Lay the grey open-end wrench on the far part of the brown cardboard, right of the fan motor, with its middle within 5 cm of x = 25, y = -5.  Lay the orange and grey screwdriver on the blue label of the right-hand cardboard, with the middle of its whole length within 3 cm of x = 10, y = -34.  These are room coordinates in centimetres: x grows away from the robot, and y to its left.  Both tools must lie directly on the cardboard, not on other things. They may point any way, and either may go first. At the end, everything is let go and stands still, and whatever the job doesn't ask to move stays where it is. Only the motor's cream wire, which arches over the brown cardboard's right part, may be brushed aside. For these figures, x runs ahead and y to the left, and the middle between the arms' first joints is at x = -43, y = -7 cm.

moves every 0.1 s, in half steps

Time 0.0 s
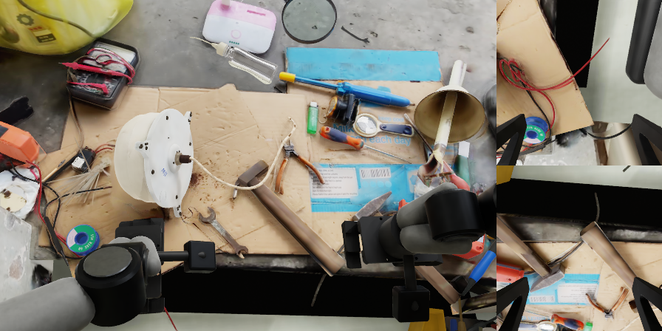C565 R564663291499600502400499495089e629599236 L473674284499600502508502400089e425582228

L509502509500508500460
L521504519500516500460
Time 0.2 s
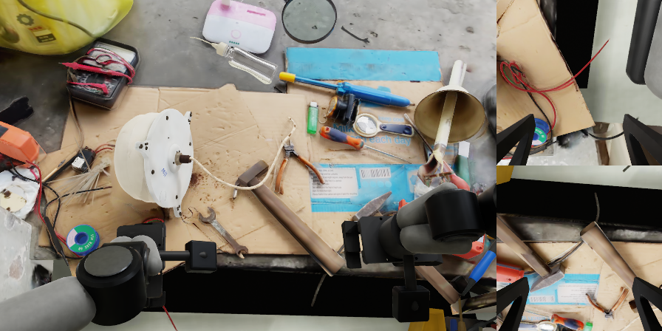C565 R564663291499600502400499495089e629599236 L474674285500600501505501400064e425583229

L538510534500530500460
L549514543500540500481
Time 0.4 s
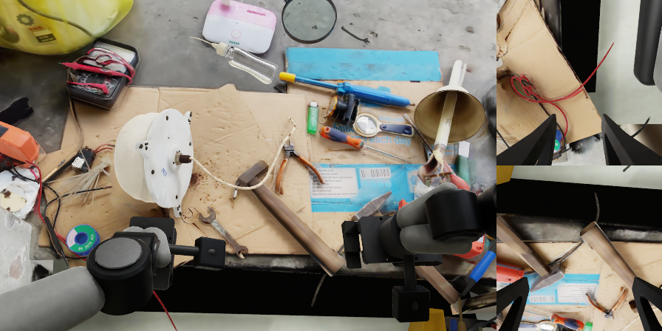C565 R564663291499600502400499495089e629599236 L478676289500600501494501400035e426584233

L563518552500548500500
L570522559498552500500
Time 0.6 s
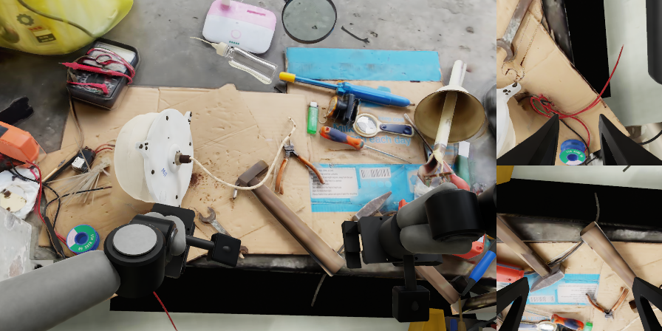C565 R564663291499600502400499495089e629599236 L484678294501600501476501403033e429587238

L572528561498556500500
L570532561500556500500e546530567
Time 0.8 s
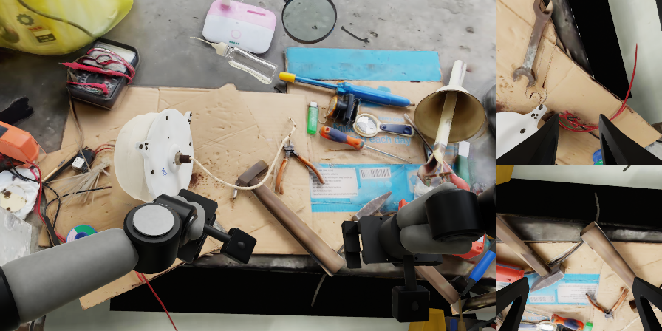C565 R564663291499600502400499495089e629599236 L491681301501600501458501409033e433590245

L567546556500554500500e548538563
L563556552500554502500
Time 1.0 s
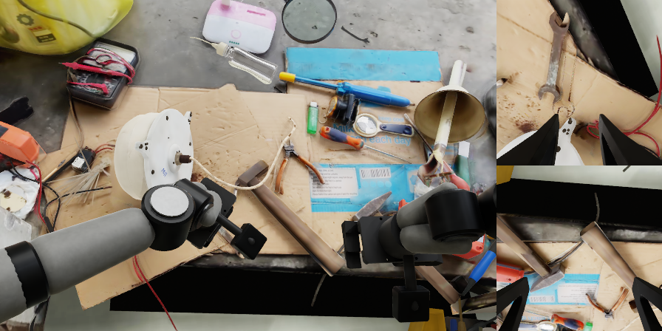C565 R564663291499600502400499495089e629599236 L496685308501600501441501419033e438594251

L550562537498538502500
L538562528498524500500
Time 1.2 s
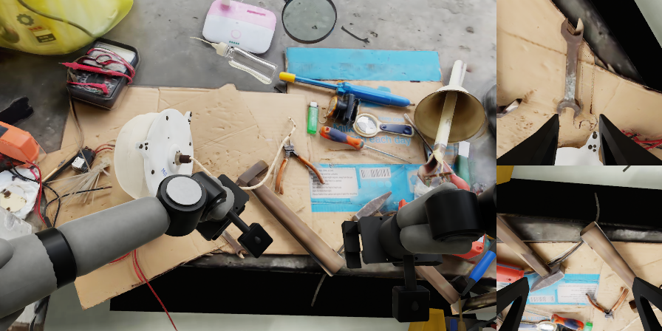C565 R564663291499600502400499495089e629599236 L501691311500600501432501427033e442599255

L523554517498514500500
L513546511500506500500
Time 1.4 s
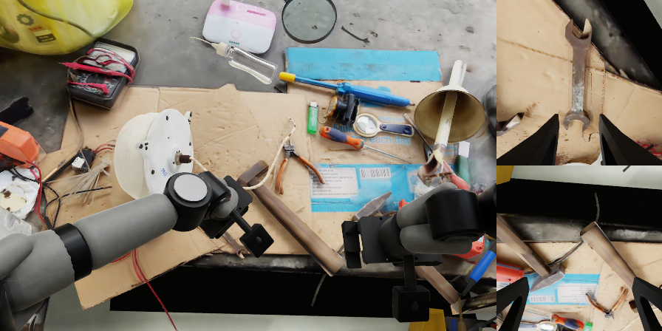C565 R564663291499600502400499495089e629599236 L502697313500600499430499429033e444603257

L510530507
L510520507
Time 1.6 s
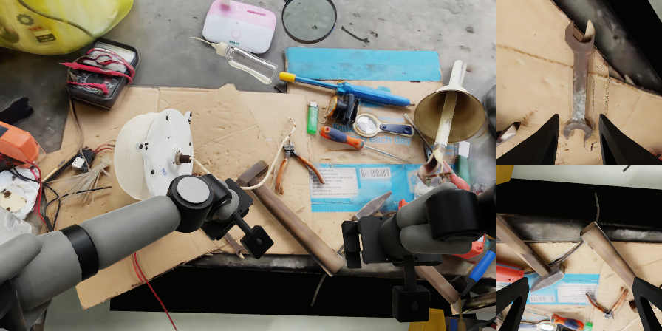C565 R564663291499600502400499495089e629599236 L502700313500600499430499429033e445605258

L508508506
L506502504
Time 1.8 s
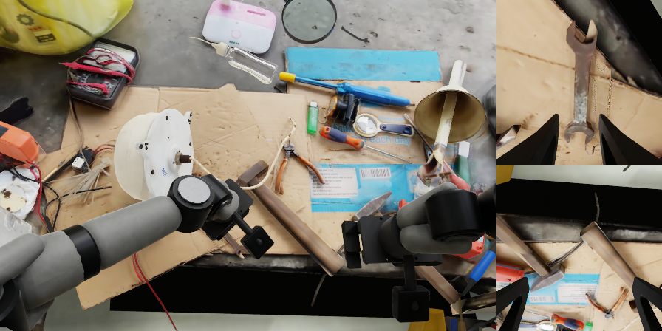C565 R564663291499600502400499495089e629599236 L502700313500600499430499429033e446605258

L506500504
L506500504
L506500504
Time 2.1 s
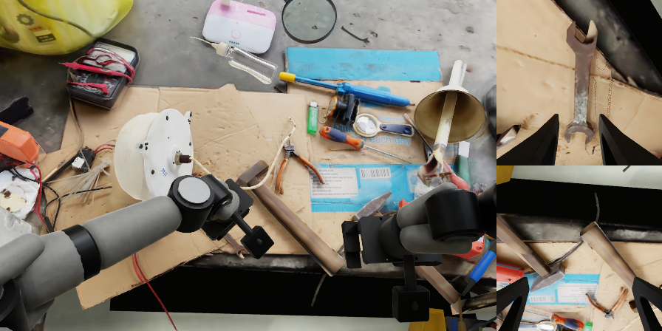C565 R564663291499600502400499495089e629599236 L502700313500600499429499429033e446605258

L506500504
L504500502
